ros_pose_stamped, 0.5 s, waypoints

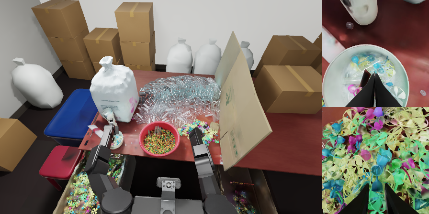R 669 -272 47, 49 -26 -83, -72 -66 -21, 23. L 604 461 100, 38 8 -92, 23 -97 0, 1. Camera -87 17 1206, 67 4 -74, 6 -100 0
right_pose: {position: {x: 0.6694, y: -0.2717, z: 0.0473}, orientation: {x: 0.864, y: -0.413, z: 0.288, w: 0.015}}
right_gripper: {position: 0.0235}
left_pose: {position: {x: 0.6036, y: 0.4606, z: 0.0999}, orientation: {x: -0.974, y: -0.112, z: -0.196, w: 0.021}}
left_gripper: {position: 0.0005}

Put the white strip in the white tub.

right_pose: {position: {x: 0.6711, y: -0.2730, z: 0.0422}, orientation: {x: 0.864, y: -0.413, z: 0.287, w: 0.016}}
right_gripper: {position: 0.0231}
left_pose: {position: {x: 0.5980, y: 0.4616, z: 0.0764}, orientation: {x: -0.975, y: -0.113, z: -0.189, w: 0.022}}
left_gripper: {position: 0.0000}
